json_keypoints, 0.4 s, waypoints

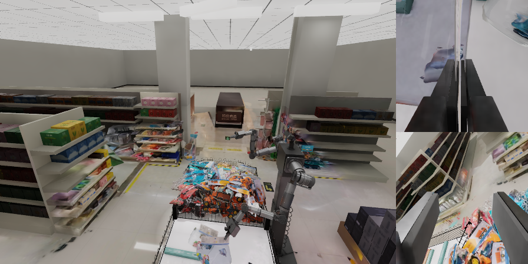R 598 -300 722, 93 34 -15, 15 -72 -68, 34. L 624 681 192, 50 37 -78, 25 -93 -28, 1. Camera 668 1935 1596, 14 -93 -34, -99 -15 0
{"right": {"points": [487.1, -340.2, 740.9, 594.4, -280.2, 740.7, 602.5, -318.9, 704.3]}, "left": {"points": [563.6, 637.1, 285.9, 626.6, 671.1, 189.1, 621.4, 690.8, 194.9]}}

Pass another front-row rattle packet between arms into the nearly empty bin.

{"right": {"points": [486.5, -339.9, 741.0, 594.4, -281.3, 740.8, 602.1, -318.9, 705.4]}, "left": {"points": [526.1, 656.1, 241.8, 578.0, 694.2, 140.0, 572.5, 712.5, 146.0]}}
